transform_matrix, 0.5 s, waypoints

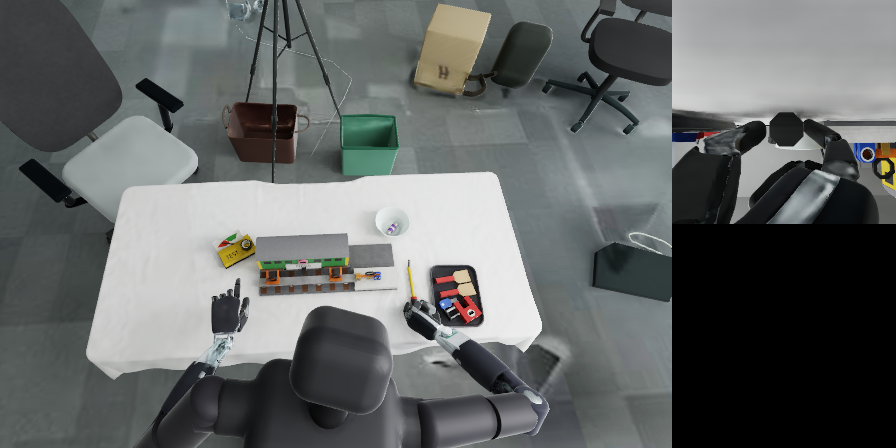R 338 -256 10, 88 14 -46, -16 99 1, 32, tips 17 14 127, 21 76 147, 6 39 86, -11 34 83, -29 33 81. L 296 264 161, 83 13 -55, 52 20 83, 56, tips -35 -4 127, -37 80 145, -11 34 85, 6 36 82, 22 39 80. Camera -10 -12 1197, 46 2 -89, 7 -100 2
right matrix: -0.456 -0.155 0.876 0.338 -0.066 0.988 0.140 -0.256 -0.887 0.006 -0.461 0.010; gripper: 0.032; thumb: 0.017 0.014 0.127; index: 0.021 0.076 0.147; middle: 0.006 0.039 0.086; ring: -0.011 0.034 0.083; little: -0.029 0.033 0.081
left matrix: -0.218 0.519 0.826 0.296 0.971 0.200 0.131 0.264 -0.097 0.831 -0.548 0.161; gripper: 0.056; thumb: -0.035 -0.004 0.127; index: -0.037 0.080 0.145; middle: -0.011 0.034 0.085; ring: 0.006 0.036 0.082; little: 0.022 0.039 0.080

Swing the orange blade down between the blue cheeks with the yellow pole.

right matrix: -0.441 -0.130 0.888 0.332 -0.048 0.991 0.121 -0.267 -0.896 0.011 -0.443 0.060; gripper: 0.077; thumb: 0.017 0.006 0.127; index: 0.021 0.085 0.148
left matrix: -0.217 0.519 0.827 0.296 0.971 0.199 0.130 0.264 -0.097 0.831 -0.547 0.161; gripper: 0.060; thumb: -0.035 -0.003 0.127
